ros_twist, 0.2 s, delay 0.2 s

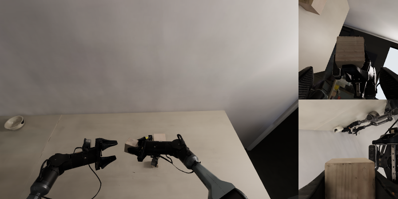R 282 22 301, 19 94 -28, -87 29 39, 49. L 252 104 325, 39 -86 -32, 36 -17 92, 86. Camera -42 -63 950, 70 0 -71, -1 -100 -1

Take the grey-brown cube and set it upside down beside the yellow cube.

right_twist: {linear: {x: 0.000, y: 0.000, z: 0.000}, angular: {x: 0.00, y: 0.00, z: 0.00}}
right_gripper: {position: 0.006}
left_twist: {linear: {x: 0.037, y: -0.075, z: -0.003}, angular: {x: 0.00, y: 0.00, z: 0.05}}
left_gripper: {position: 0.085}
